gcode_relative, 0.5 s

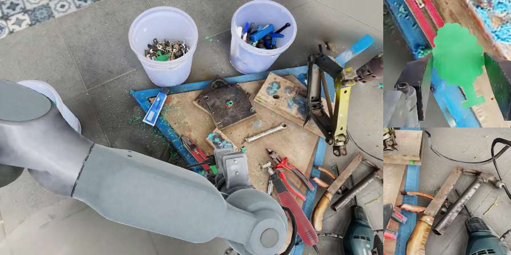R 433 -205 214, 82 15 -55, 18 -98 0, 101. L 389 180 96, 31 30 -90, 69 -72 0, 40. Camera 257 171 752, 27 19 -94, 55 -84 -1

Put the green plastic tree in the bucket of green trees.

T2 G91 G1 X-36.2 Y117.0 Z71.6 A1.8 B-1.2 C4.6 S0.0
